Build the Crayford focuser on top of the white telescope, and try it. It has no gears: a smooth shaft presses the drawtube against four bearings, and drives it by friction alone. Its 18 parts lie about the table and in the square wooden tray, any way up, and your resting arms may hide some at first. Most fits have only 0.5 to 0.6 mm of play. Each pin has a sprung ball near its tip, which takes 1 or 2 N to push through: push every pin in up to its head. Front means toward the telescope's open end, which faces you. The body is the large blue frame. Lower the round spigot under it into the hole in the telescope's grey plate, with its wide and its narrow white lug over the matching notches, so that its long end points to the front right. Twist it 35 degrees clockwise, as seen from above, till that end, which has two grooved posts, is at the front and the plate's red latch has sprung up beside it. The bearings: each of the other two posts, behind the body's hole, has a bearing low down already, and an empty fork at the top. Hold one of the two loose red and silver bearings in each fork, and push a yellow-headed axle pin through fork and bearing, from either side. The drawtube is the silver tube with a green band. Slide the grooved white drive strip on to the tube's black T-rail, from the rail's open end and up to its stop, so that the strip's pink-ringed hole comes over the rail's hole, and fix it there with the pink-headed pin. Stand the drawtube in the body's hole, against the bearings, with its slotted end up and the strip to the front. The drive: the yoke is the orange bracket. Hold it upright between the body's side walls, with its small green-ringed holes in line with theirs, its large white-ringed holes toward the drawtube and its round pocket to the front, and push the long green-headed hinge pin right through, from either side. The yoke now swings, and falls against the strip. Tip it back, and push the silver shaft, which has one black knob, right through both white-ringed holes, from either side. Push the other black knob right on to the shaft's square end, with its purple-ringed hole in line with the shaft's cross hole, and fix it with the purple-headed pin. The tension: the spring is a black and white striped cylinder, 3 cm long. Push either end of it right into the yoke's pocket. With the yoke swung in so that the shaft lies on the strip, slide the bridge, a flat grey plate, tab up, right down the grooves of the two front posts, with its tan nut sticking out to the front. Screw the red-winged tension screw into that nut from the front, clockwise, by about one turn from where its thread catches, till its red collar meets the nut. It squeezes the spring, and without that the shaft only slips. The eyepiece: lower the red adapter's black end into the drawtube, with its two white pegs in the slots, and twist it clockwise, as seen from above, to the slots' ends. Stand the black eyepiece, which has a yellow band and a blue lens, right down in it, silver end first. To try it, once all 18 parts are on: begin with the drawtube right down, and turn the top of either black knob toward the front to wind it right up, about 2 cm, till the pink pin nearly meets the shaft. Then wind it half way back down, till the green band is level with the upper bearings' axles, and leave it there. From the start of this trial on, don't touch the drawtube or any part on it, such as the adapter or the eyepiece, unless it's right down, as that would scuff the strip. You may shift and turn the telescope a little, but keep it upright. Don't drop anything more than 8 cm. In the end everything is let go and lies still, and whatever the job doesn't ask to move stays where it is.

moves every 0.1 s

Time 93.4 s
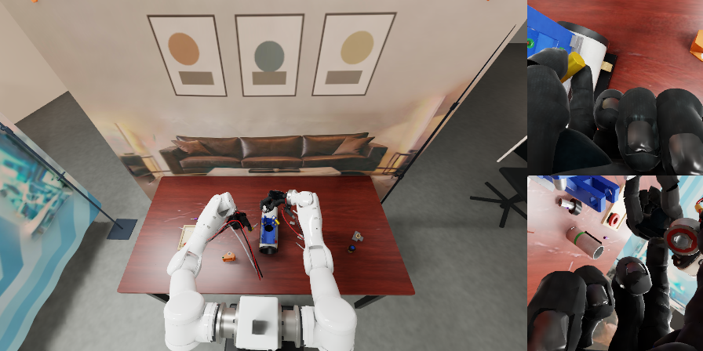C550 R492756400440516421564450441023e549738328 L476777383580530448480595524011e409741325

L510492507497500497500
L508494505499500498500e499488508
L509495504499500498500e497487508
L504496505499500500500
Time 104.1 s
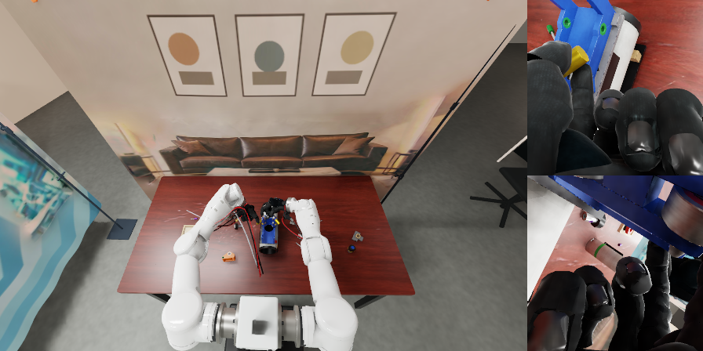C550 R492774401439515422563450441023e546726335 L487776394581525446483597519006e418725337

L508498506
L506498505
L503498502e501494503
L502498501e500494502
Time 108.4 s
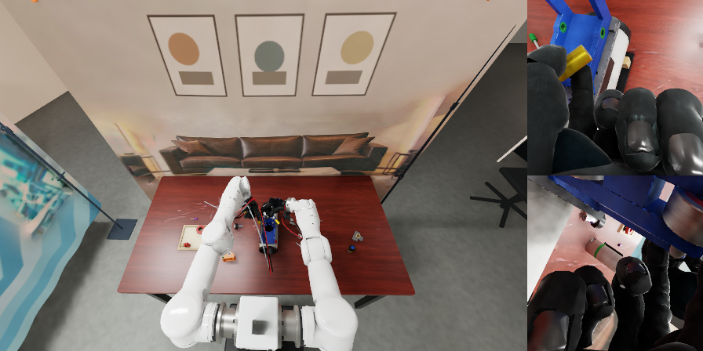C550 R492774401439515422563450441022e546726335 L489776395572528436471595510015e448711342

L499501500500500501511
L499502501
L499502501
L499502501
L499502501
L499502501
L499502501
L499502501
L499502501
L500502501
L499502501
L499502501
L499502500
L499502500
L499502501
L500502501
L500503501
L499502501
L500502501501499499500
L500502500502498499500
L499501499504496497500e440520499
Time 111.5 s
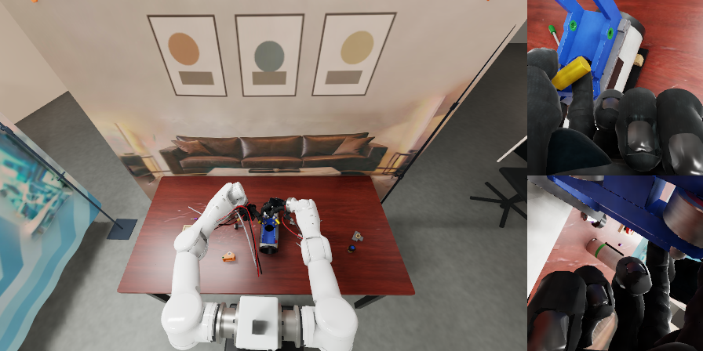C550 R492774401439515423563449441022e546726335 L489775394581526447481597517021e419721339

L497502501
L498501501
hold
hold
hold
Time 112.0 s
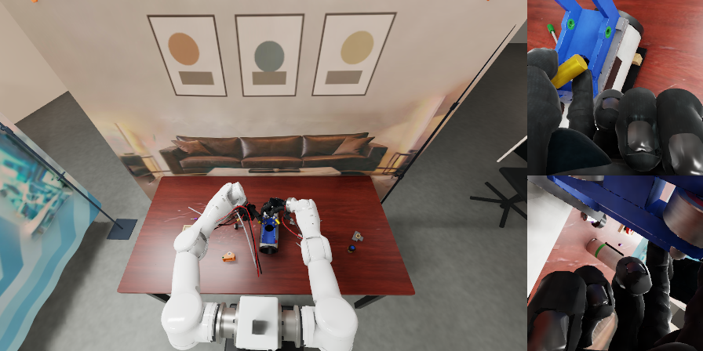C550 R492774401439515423563449441022e546726335 L488775394581526447480597517021e419721339

L500500500500500500484
L500500500500500500484
L500500500500500500494
hold
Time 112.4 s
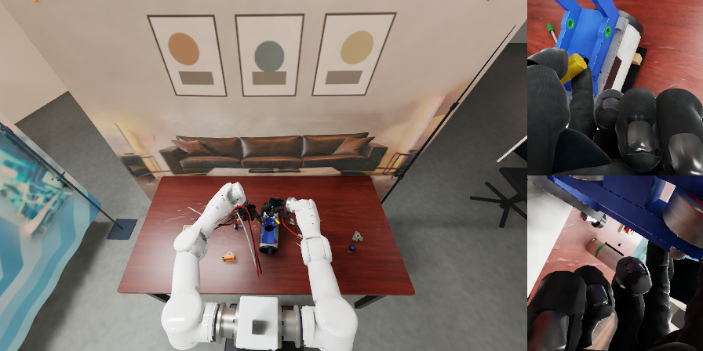C550 R492774401439515423563449441022e546726335 L488775394581526447480596517011e419721339

hold
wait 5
L501500501
L502500502
L503500504
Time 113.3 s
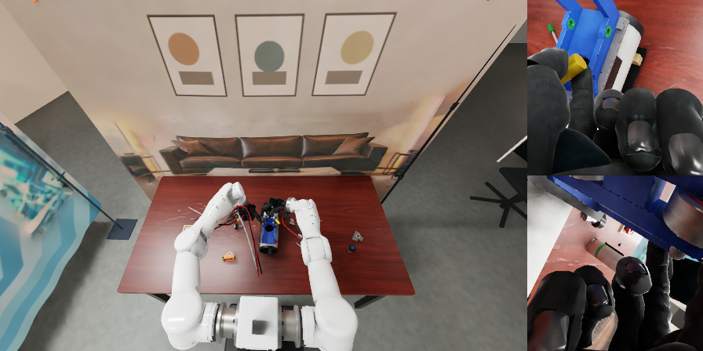C550 R492774401439515423563449441022e546726335 L488775394581525447480597517011e419721339

L504500504
L503500503
L502499502
L502499502
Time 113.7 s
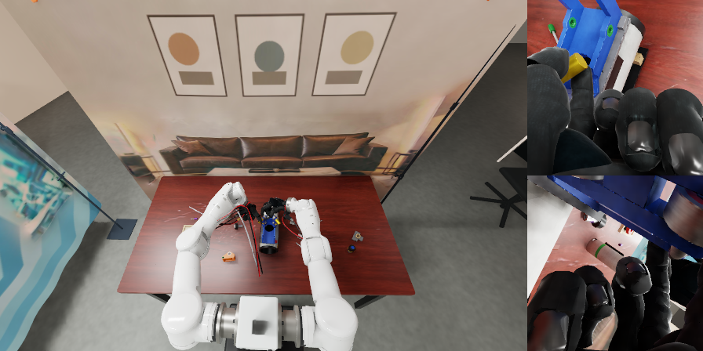C550 R492775401439515423562449441022e546726335 L489776394581525447480597516010e420721340

L502499502
L502499502
L502499502
L502499502
L502499502
L501499502
L501499502
L502499502
L501499502
L501499502
L501499502501500500514
L501499502501500500512
L501499501501500500505
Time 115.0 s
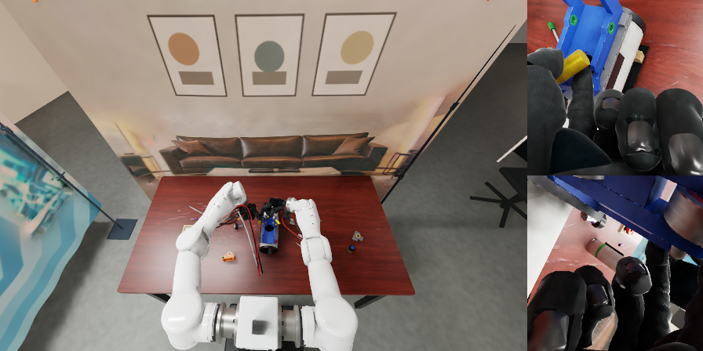C550 R492775401439515423563449441022e546726335 L489776395581526447480596517016e421721340

hold
hold
hold
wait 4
R499500499500500500514
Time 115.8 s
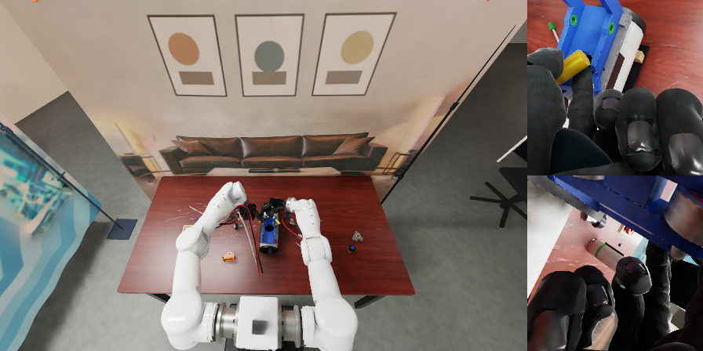C550 R492775401439515422562449441023e546726335 L489775395581526447480596517016e420721340

R499500499500500500513
R499499500500500501505
R498497502
R498497502
R499497501
R499497501
R499497502
R499497501
R499497501
R499497501
R499497501
R499497501
R499497501
R499497501
R499497501
R499497501
R499497501
R499497501
R497493503 L497498506
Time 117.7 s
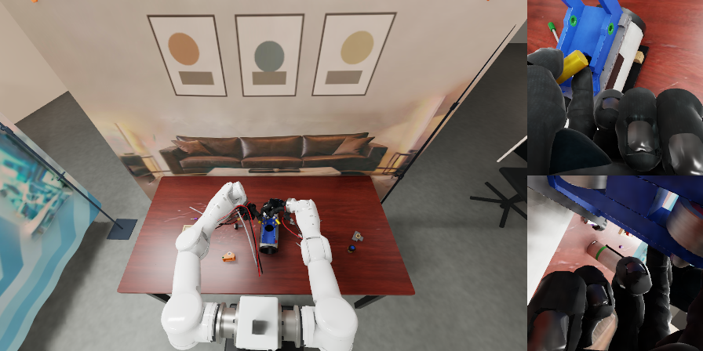C550 R492775400439515422563449441027e545726335 L489775395581526447480597517016e421720340

R496488505 L492497511
R493481507 L486496519
R492476508 L481496524501499502500
R508476503505501499500 L480499521504502508500
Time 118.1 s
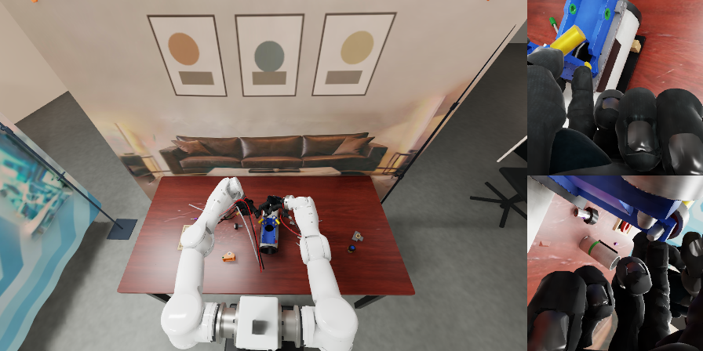C550 R490769402439514422563449442027e545726334 L484774402580527446480596519016e427716342

R526479496509502497500 L481502516507504513500
R527489492508502497500e523550469 L489502509505504510500
R530493487510503495500e524540469 L488503508505504509500
R533494486512503494500 L484505509506505512500
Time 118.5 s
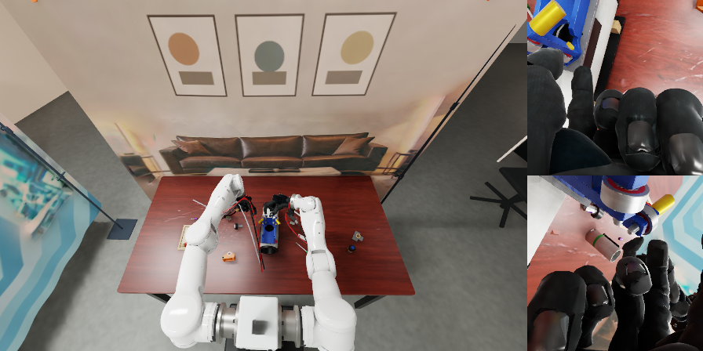C550 R499765399439526426559452435027e553743324 L479774405571542444469591528016e432712343

R530496488511503494500 L485504509505504511500
R530497488512503494500 L486503509505505511500
R533497486513503493500 L484504510506506512500
R530498488511503494500 L486503508506505510500
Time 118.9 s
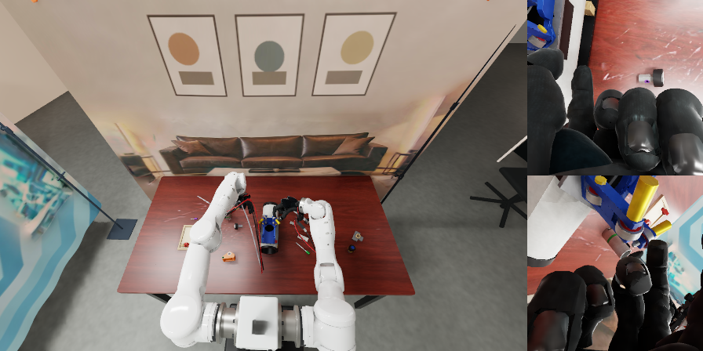C550 R510764393439543433552459426027e561751313 L475775409560556442459583538016e436709344

R530498488511503494500 L485504508506505511500
R533498487513503493500 L482505509506506513500
R529498489511503494500 L485504508505505510500
R528498488511503494500 L487504507505506510500
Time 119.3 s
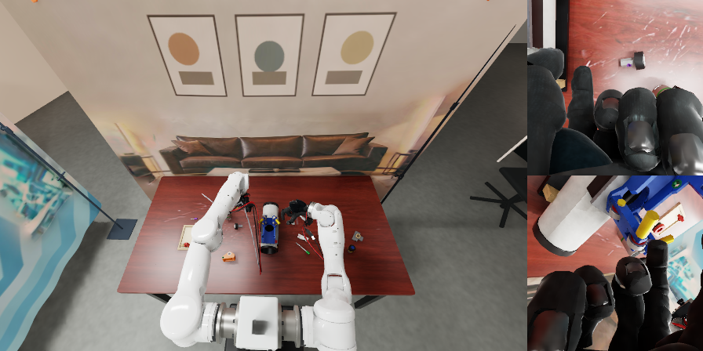C550 R521763388441557443547466418027e568755304 L470777412547567443452574547016e437708344

R532498486513503493500 L482505509506507512500
R529498489511503494500 L485504507505506511500
R528499488511503494500e522502474 L486504507505507511500
R532498486514503493500e524502469 L484505508506508512500
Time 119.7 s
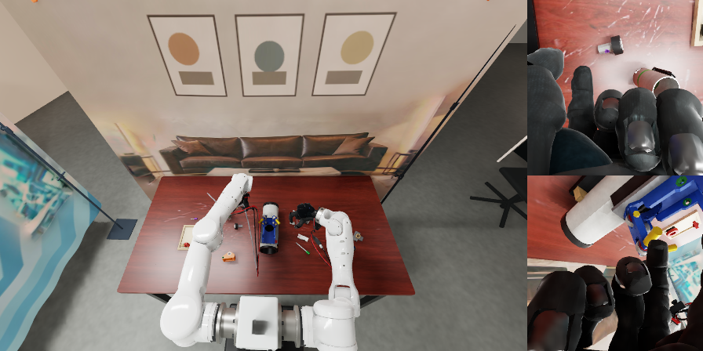C550 R532763383444570456541477412028e574757294 L465778414530578445447562558016e438708344

R528499488511502493500 L487504507504506510500
R527499488510503493500 L485504507504506510500e502497500
R531499486513503493500 L482505509506508512500
R527499488511503494500 L484503507505507511500
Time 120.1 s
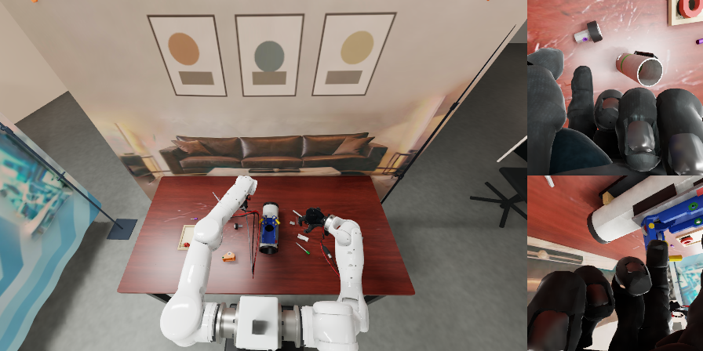C550 R543763378450581470536487408028e579758283 L462780417514584448446551567016e438707344

R525499488510503494500e514497473 L482504507504506511500
R528498487513503493500e516495468 L479505510506509514500
R528499487511503493500 L479507510506511515500
R522500489509502494500 L480508508505511515500
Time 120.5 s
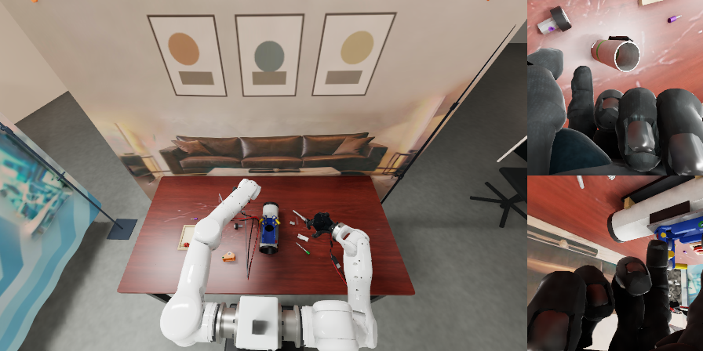C550 R552763373457589484532499405028e583757272 L456781421492589454448535578016e438708344

R512499495505501497500 L477508508505511516500
R504498498e515491491 L478509508505511516500
R501497500e519487494 L478509508505511515500
L478509508505511515500
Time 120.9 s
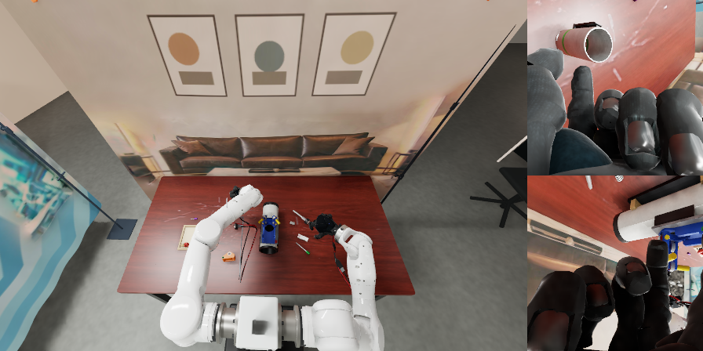C550 R554763372458590487531501405028e586755269 L449784424467588465456519588016e437709344

L477510507504511516500
L478510507504511515500
R500498501e513490497 L485508503502506509500
R500498501e515488496 L486507502502505508500
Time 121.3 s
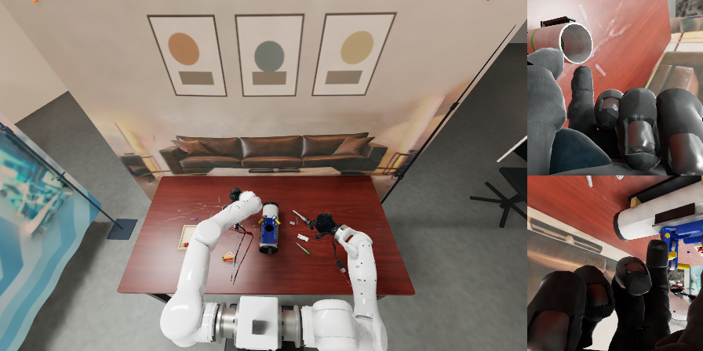C550 R554762372458590487531501405028e588754268 L444787427449582474466508594016e436711344

R500502499 L485505505503506510500
L485507503502506510500
L490505502501503506500
Re512490496 L492505501501502503500
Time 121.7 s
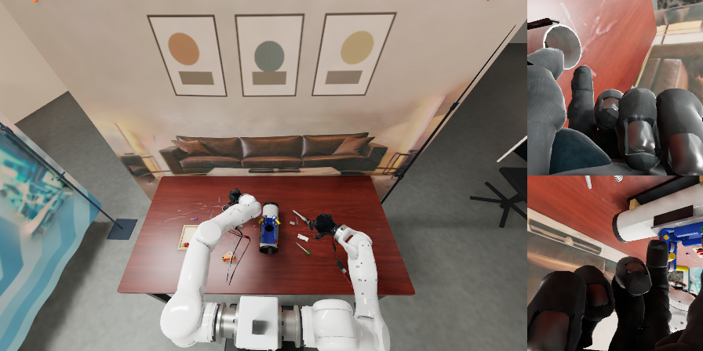C550 R554763372458590487531501405028e590753268 L440789428441578480471503596016e435712343

Re513489496 L492504502501502503500
L490505502501502504500
L489506502501502504500
L489506502501502504500
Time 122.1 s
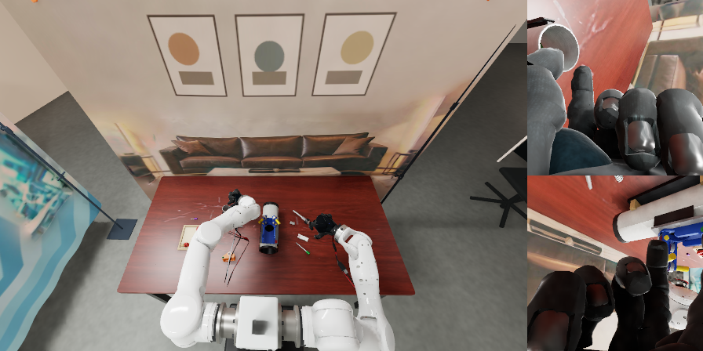C550 R554763372458590487531501405028e592751267 L439790428437576483475501597016e435713343

L491504501500501503500
Re508493498 L492501501
Re507494498 L494500501
L495500501
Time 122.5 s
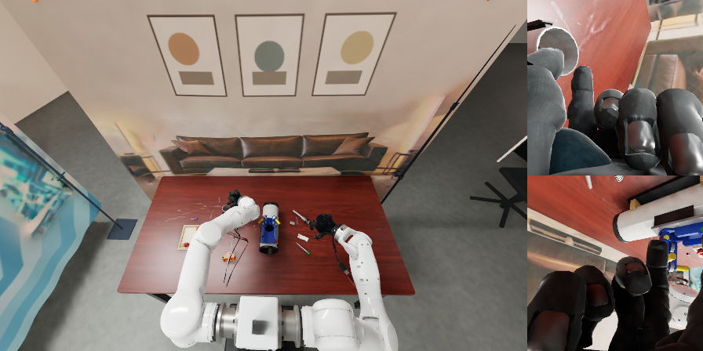C550 R554763372458590487531501405028e594749267 L438791428436575483475501597016e435714343

L495500501
L496500501
L496500501
L497500500
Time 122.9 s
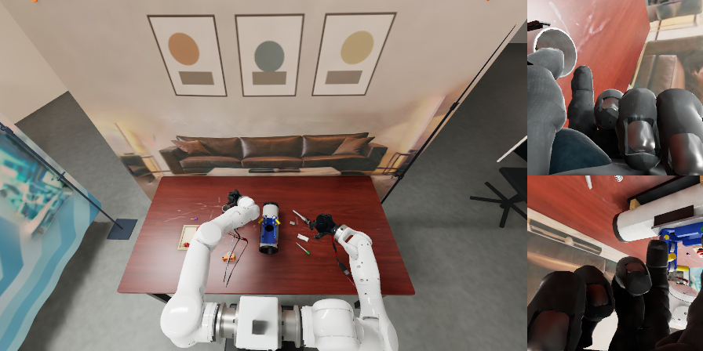C550 R554763372458590487531501405028e594749267 L437791429436575483475500597016e435714343

hold
hold
hold
hold
R500500500500500500540 L498502500500500500540
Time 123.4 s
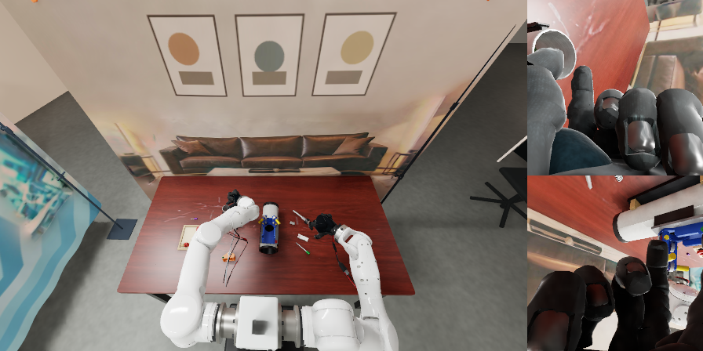C550 R554763372458590487531501405038e594749267 L437791429435574483475500597025e435714343

R500500500500500500540 L496505499500499500540
R500500500500500500526 L494508498500498500524
R500500500500500500509 L494508498500498500507
L496508498
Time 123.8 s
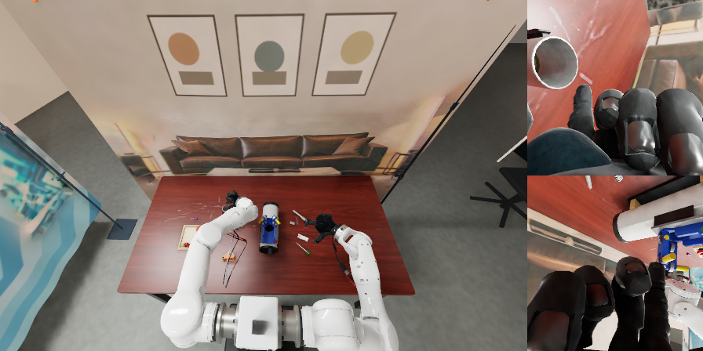C550 R554763372458590487531501405073e594749267 L434793428436574482473500596058e435716343

Re506494498 L497508498
Re507493498 L496508498500499500500
L495508499
L497507499
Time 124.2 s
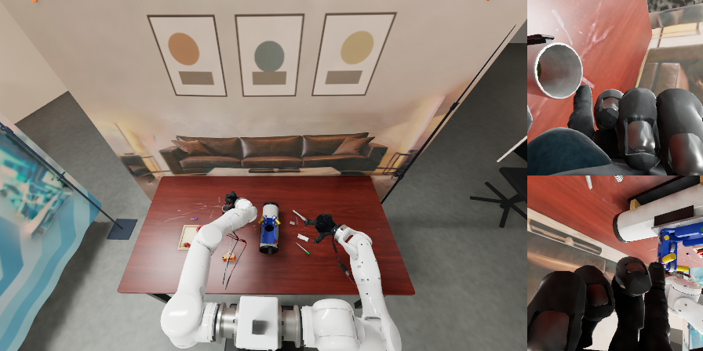C550 R554763372458590487531501405073e595747266 L432796428436574482472500596058e435718342

L499507498
L498507498
L497507499
L497505499
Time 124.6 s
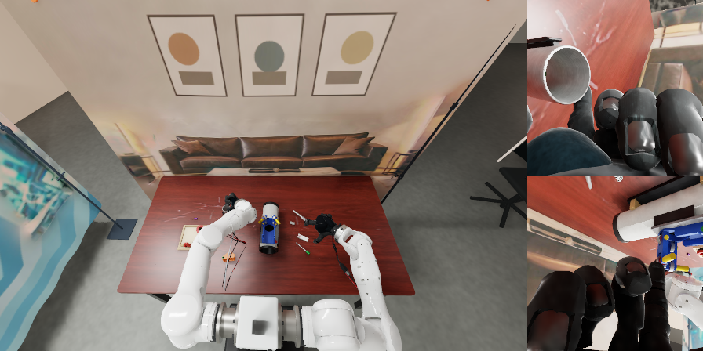C550 R554763372458590487531501405073e596747266 L432798427436574482472500596058e435719342

L499502499
Re504496499
Re504496499
hold
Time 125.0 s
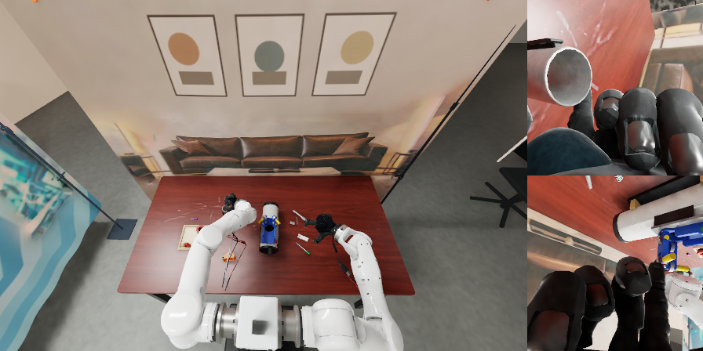C550 R554763372458590487531501405073e596746266 L432799427436574482472500596058e435719342

hold
hold
L499500500500500500478
L499500500500500500478
